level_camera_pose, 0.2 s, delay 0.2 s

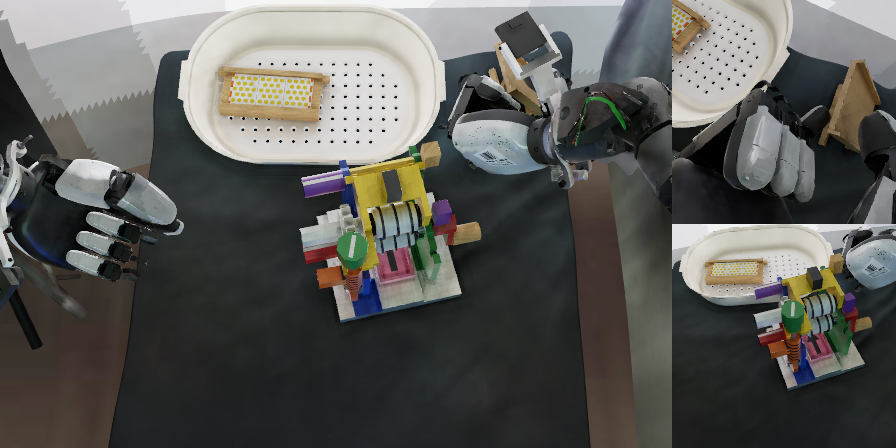R 189 778 481, 24 51 82, 79 -60 14, 26, tips 15 100 80, 16 47 85, 20 76 14, 36 76 4, 53 77 -6. L -168 654 263, 93 1 36, 2 100 -8, 19, tips 43 -93 60, 38 -47 63, 22 -65 6, 36 -66 -10, 51 -64 -22. Camera 843, -2 93 37, 100 2 0
R547695370524551582579440514026t500500500i500500500m500500500r500500500l500500500 L458664316593501536502600492019t500500500i500500500m500500500r500500500l500500500

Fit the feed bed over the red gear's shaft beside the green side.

R547695370524551582579440514000t502489497i500511496 L459664316594502535501600492018
